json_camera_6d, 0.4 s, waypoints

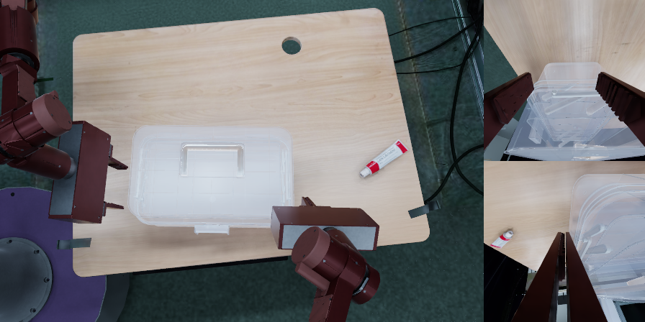R 125 84 818, -8 -24 97, -99 -4 -9, 0. L -244 50 822, 24 24 94, 3 -97 24, 73. Camera 946, 0 -25 -97
{"right": {"position": [0.125, 0.084, 0.818], "rotation": [-0.057, 0.971, 0.233, -0.995, -0.035, -0.095], "gripper": 0.000}, "left": {"position": [-0.244, 0.050, 0.822], "rotation": [-0.969, 0.032, 0.244, 0.029, -0.969, 0.243], "gripper": 0.073}}

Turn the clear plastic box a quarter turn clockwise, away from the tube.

{"right": {"position": [0.120, 0.083, 0.820], "rotation": [-0.048, 0.970, 0.237, -0.995, -0.027, -0.091], "gripper": 0.000}, "left": {"position": [-0.240, 0.051, 0.822], "rotation": [-0.969, 0.042, 0.244, 0.021, -0.968, 0.249], "gripper": 0.071}}
